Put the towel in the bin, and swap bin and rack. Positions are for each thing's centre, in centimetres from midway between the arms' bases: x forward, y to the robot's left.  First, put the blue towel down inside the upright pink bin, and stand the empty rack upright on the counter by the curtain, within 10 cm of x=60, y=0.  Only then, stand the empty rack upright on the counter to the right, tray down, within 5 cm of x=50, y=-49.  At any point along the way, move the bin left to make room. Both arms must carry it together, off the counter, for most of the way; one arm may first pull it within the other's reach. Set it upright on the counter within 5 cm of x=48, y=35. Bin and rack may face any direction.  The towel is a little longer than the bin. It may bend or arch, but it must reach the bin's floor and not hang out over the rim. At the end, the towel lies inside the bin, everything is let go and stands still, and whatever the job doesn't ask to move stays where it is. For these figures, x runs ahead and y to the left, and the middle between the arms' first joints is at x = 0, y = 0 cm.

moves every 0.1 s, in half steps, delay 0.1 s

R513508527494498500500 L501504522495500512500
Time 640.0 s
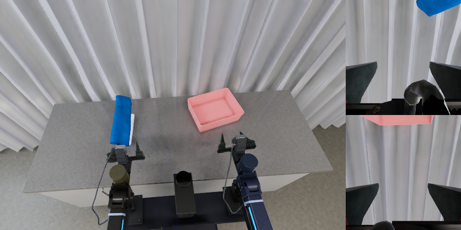C556 R563697357489507599401501489086 L439700346496510599400507496086

R523516553488496499500 L504508544489498525500
R514502541494494502500 L502498536495498522500
R512490543500490500491 L496484538501496524500
R519502555494490500491 L497490546496498528500
R521508553492492500495 L499494546497498526500
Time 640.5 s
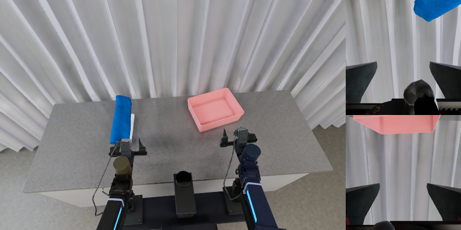C556 R568703368487519597401499487078 L441704355494521598401489496086

R519504555494492500494 L501492548496498528500
R523510561490492499495 L501496552494498530500
R521512555490492499500 L499498546494498528500
R521514555490492499495 L500504544494496528500
R525520559488492499495 L501512546492496530500
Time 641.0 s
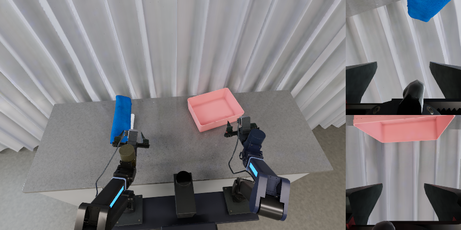C556 R574705382482527594402498482071 L441706366489525596405469497086

R521520551488494499500 L500510542495496526500
R521522551486492499494 L500510538495492526500
R523530555484492501495 L500512536494488530500
R521532549484494501500 L498512530495488526500
R519534547484494501500 L496516530495488526500
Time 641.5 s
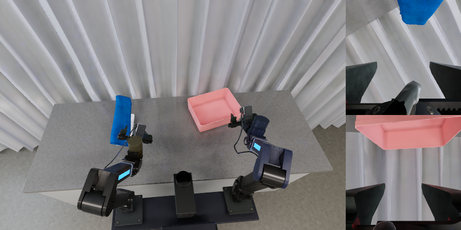C556 R580710396479538590402497478064 L442711374478529593415448496086

R523534553484492501500 L498520534494486528500
R521534547486492501500 L498520528495488526500
R519538547484492503494 L498520528495488526500
R519540551482492503494 L498524530492486528500
R518540543484494501500 L499524526493488526500
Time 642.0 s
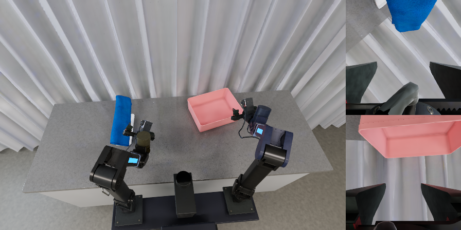C556 R586716409475547585403494474059 L443717381463529589428431493086

R518544543484494501500 L497524526493486526500
R521546549484492503500 L496526528492486528500
R520542543484494503500 L495526524493488526500
R518546541484494503495 L493524520493488526500
R519548549482492503495 L491526522492486528500
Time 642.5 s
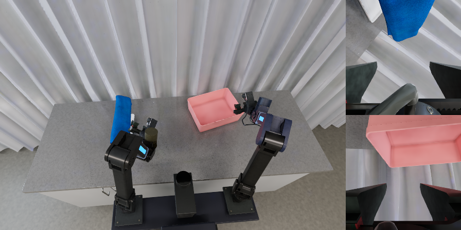C556 R592723422472555579404492472057 L442723387450525583444418492086

R518548541484494503500 L491524520493488526500
R516550539484494503500 L487526521491486524500
R519550545482492503500 L483530525491482524500
R516548541484492503500 L483530519489482521500
R516550537482494505500 L475532519487478525500
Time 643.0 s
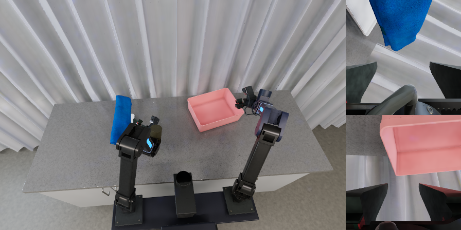C556 R598731434469563571406489469054 L440730393437520575461408493086

R516550537484494505500 L469532520487476525500
R511544525486494503500 L473530513489482521500
R502532504490496503500 L471526508489482519500
R496520496494498504500 L473524511491482520500
R496516496 L471526510491482520500
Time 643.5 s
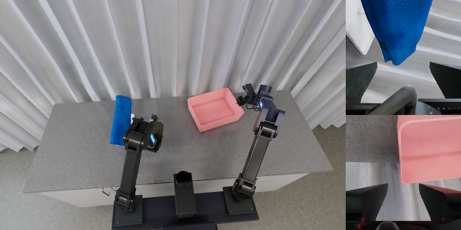C556 R600735440467568566406487467054 L435735398424514564478403495086

R496516496 L480520505491488514500
R496518496 L484516503493490512500
R496518496 L484514503493490510500
R496512498 L484518503493490510500
R496506498 L484516503493490510500
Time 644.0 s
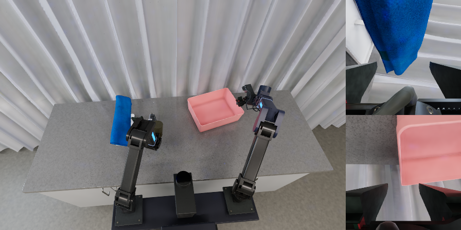C556 R600737440467568565407485467054 L431738400418509557487401498086

L486518503493492510500
L484518501493492510500
L488514499496494506500
L492510498
L496508498
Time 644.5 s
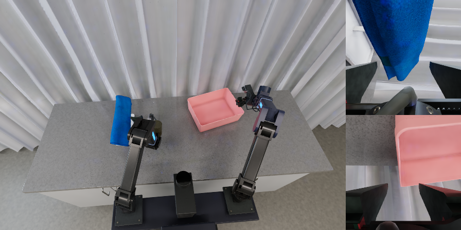C556 R600737440466568565407485467054 L429739401416507554493400501086

L496508496
L496510496
L496510496
L496508496
L498502498
hold
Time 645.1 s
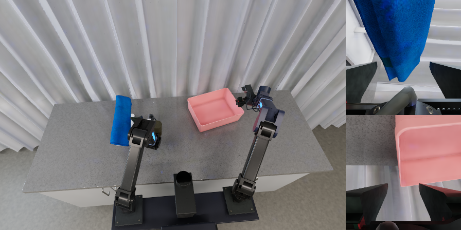C556 R600737440466568565407485467054 L429740401415507553493400501086

hold
R498518506500500500492 L486502507
R495536512500500500492 L473504517
R495546514498500500493 L465504522
R495544516 L467504524
R495538514500500498492 L468502526500502500500
R497538510500502498493 L468502526
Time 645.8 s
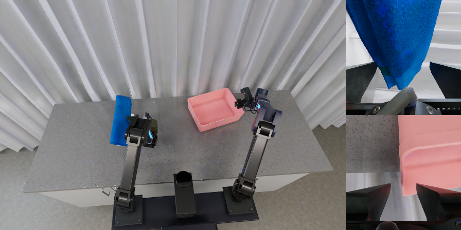C556 R599747442465568564407484467042 L421741404414506551493400501086

R502536506500502498488 L481488519500502500495
R504534504502502498491 L491474512500502500495
R504520504502502498495 L500466506500502500482
R504506502 L500464504500502500484
R504498502 L500470500498502500462
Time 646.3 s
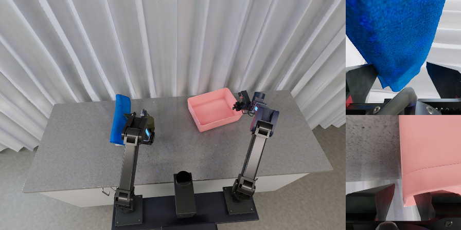C556 R599754443466568565407484468030 L418736407415506552493400500067

L500474502500500500470
R504498502500500498470 L500486502500500500460
R504498502500500498470 L500494502500502500461
R502500500498500498484 L500496502500502500474
L502494502500502500481
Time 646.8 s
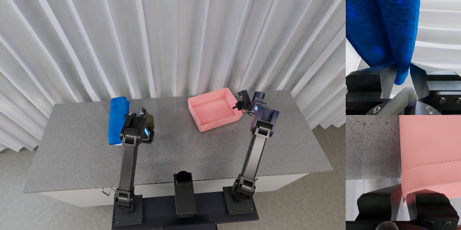C556 R599753443466568565407485467004 L418734407415507552493400501020

L502494502500500500482
L502494502500500500482
L500466502
L500438502
L500450500
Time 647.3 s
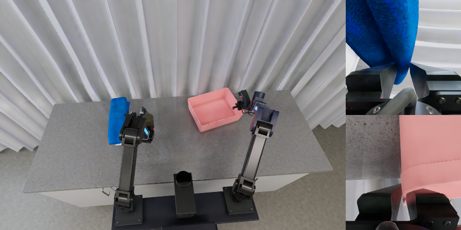C556 R599753443466568565407485467003 L418728407415506552493400500020

L498452500
L498446498
L498426500
L498424500
L498434500
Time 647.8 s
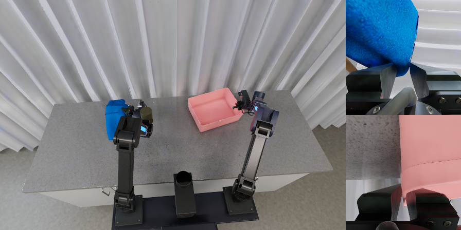C556 R599753443466568565407485468003 L418713407415506552493400500020

L498444500
L498454500
L498472502
L500476504
L500476504
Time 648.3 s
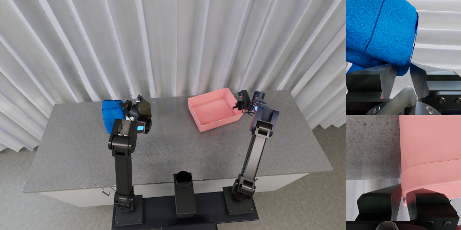C556 R599753443466568565407485468003 L417704407415507552493400502020

L500470502
L500472502
L500476504
L500478504
L500478504
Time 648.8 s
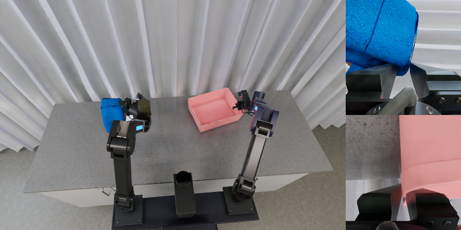C556 R599753443466568565407485468003 L417699407415507552493400502020

L500478502
L500484502
L500488504
L500492504
L500492504
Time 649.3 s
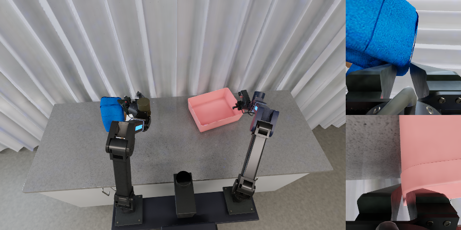C556 R599753443466568565407485468003 L417697407415507552493400502020

L500494502
L500494502
L500494502
L500494502
hold
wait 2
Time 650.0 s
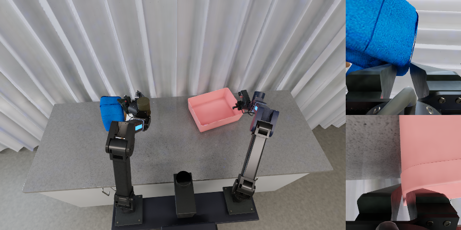C556 R599753443466568565407485468003 L417696407415507551493400501020

hold
R495500476500508500497 L526500501500514498490
R491500453500516500497 L550498505498528496490
R489498441500522500497 L574496508498540494490
R489498439500526500497 L584498509498544494490
R489498439500526500497 L584500507498544494490
R489496441502526500497 L584500507496544492490
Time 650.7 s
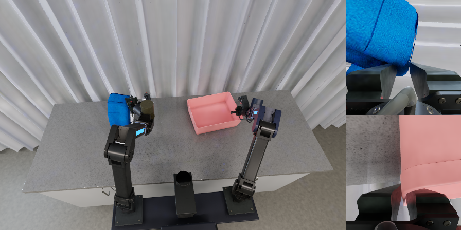C556 R596753429477568569403485482004 L432694408432510573490401505020

R489496441502526500497 L584500507496544492490
R491496441502526500497 L584500507496544492490
R491494441502526500497 L586504505498544492490
R491494441500526500497 L586502503498544492490
R496494466500518500497 L556502501498530494490
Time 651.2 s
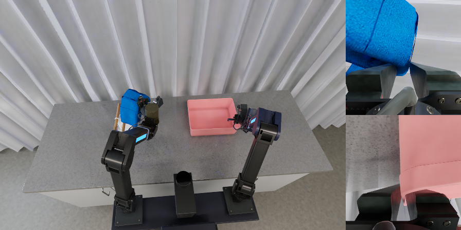C556 R593753414490568572401485500003 L451694409462515591488401511020

R496494466502516500497 L556502499498528494490
R495494454502520500497 L566504498498532494490
R496492464502516500497 L560506497498528494490
R496492468502516500497 L562504497498528494490
R494494460502518500497 L568506494496530496490
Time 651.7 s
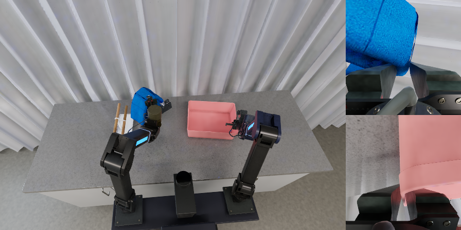C556 R591753405498569573402485512003 L464694409483517597487402515020

R494492464504516500497 L566504494496528496490
R496492468504516498497 L571506492494528496490
R496490466504516498497 L573506492492526496490
R494490462502518500497 L585502493492528496490
R499490478502512500497 L558500495496520496490
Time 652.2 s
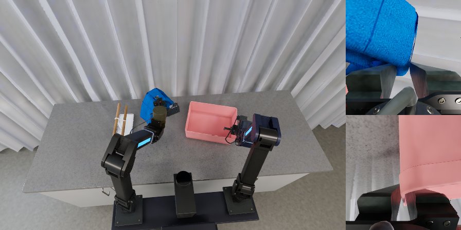C556 R589753395507569572404486523003 L481695408505523597490403523020

R499490480504512498497 L556504493494518496490
R498492472504514498497 L565508492492520496490
R496490464504518498497 L583510489492526496490
R499490478504512498497 L559510491494520496490
R499490478504512498497 L557510491494520498490
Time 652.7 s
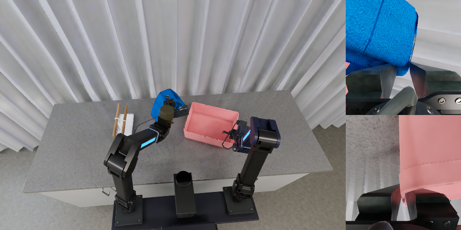C556 R587753387514569571406486532003 L495696406521527594492405529020

R498490472504514498497 L567508492494522498490
R496490464504518498497 L587510487492528496490
R499488478506512498497 L561510489494518498490
R501488478506512498497 L557510489494518498490
R499488474504514498497 L565510490492520498490
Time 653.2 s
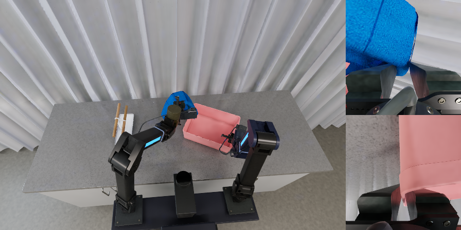C556 R586753380520569570409486540003 L509697404535530589496406534020

R498488468504516498497 L583510485490526495490
R499488480506512498497 L559510487492520496490
R504488496506508498497 L557512489492518496490
R506488504506504498497 L567512490492520498490
R506488506506502498497 L585512485492528498490
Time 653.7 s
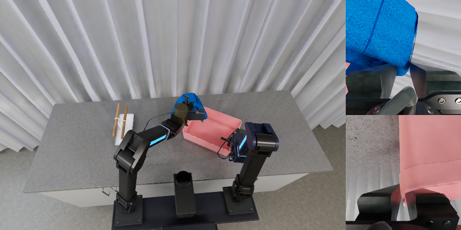C556 R585753375524569568412486545003 L524698402549534580501408539020

R504488506506502498497 L559510485494520498490
R504488506506502498497 L555512487494520498490
R504488508 L567512488492522498490
R504490508 L585512483490528497490
R502492508 L559512483492520500490
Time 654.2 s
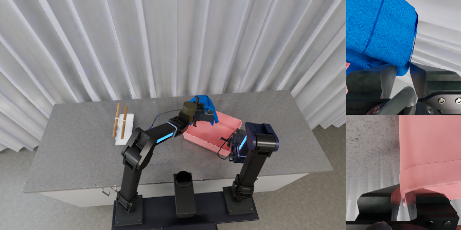C556 R585753374524569568412486546003 L540700399563537568506410543020

R502490508 L555522485492522500490
R504492508 L563532490492526498490
R502492506 L567536484490530497490
R500494506 L551554485488528501490
R500494506 L537568490486528503490
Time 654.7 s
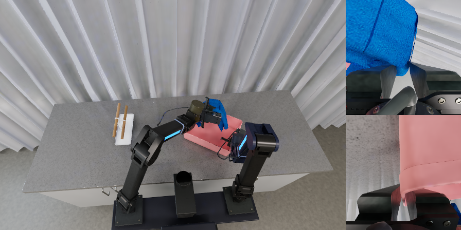C556 R585753374525568569412486546003 L552705397575540553513412546020

R500496506 L522566493488522505490
R500498504 L510572495488522505490
L508574496488522503490
L506568496490520501490
L506568498486514505490
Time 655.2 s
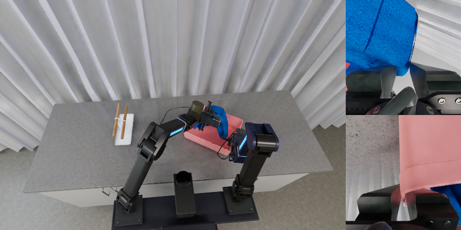C556 R586752375526567569412486546003 L555722397580547538524418552020

L510562499486510505490
L510566501482508507490
L506574502479506509490
L504574504477504509490
L504576502477502509490
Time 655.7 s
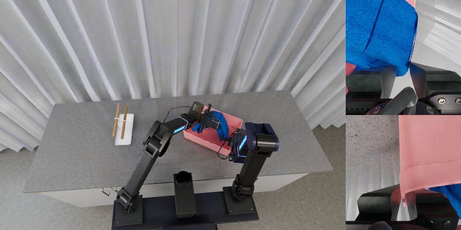C556 R585752375526568569412486546003 L557734400579554529530425559020

L502554494484502507490
L501532490488502503490
L499522490492500504530
L499520490492500502530
L499520490492500502523
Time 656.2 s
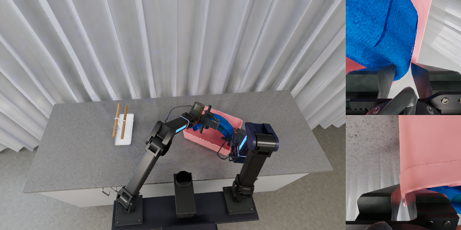C556 R585753375525568569412486546003 L557738400578557527531428562044

L499520490494502502505
L498518492494502502500
L498514494
L500508498
L482478495
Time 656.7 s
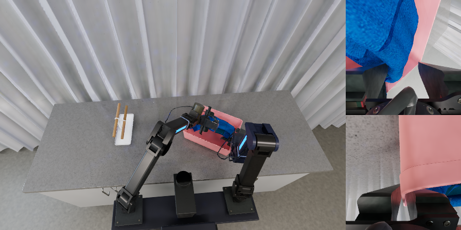C556 R585753375525568569412486546003 L557740399578558524532430564048

L467452490
L472452494
L476442497
L475448489
L472444490
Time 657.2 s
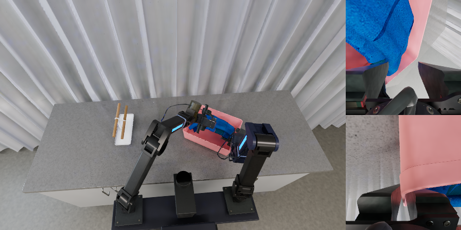C556 R585753375525568569412486546003 L550732397577559524532431565048

L482454497
L486466495
L490472493
L490468495
L492468498
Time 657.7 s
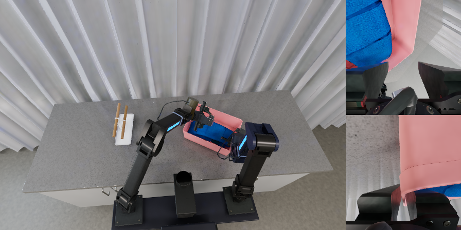C556 R585753375525568569412486546003 L547724396577559524532431565048

L492474498
L494476498
L494476498
L494476498
L496476500
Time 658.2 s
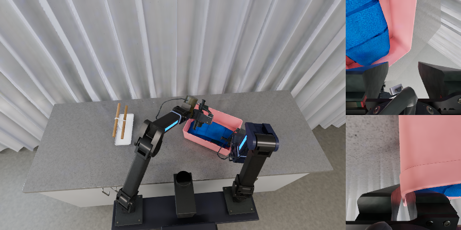C556 R585753375525568569412486546003 L545721396577559524532431565048

L498482500
L500486500
L500486500
L502486500
L502486500
L500486500
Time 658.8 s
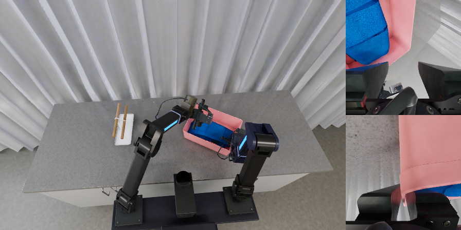C556 R585752375525568569412486546003 L545720396577559524532431565048

L500488500
L500494502
hold
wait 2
L472496502500486500500
L444492503500474502500
